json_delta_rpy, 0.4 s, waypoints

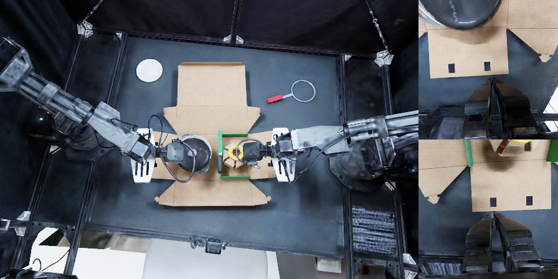R -52 -164 94, 0 1 -100, 99 11 0, 0. L -98 222 97, -2 -2 -100, -99 -13 2, 0. Camera -243 30 897, 29 2 -96, 10 -99 1

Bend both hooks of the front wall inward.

{"right": {"position": {"x": -71.0, "y": -15.7, "z": -2.7}, "rotation": {"roll": -0.4, "pitch": 0.2, "yaw": 0.1}}, "left": {"position": {"x": -71.0, "y": -2.1, "z": -3.0}, "rotation": {"roll": 0.1, "pitch": -0.9, "yaw": 0.0}}}
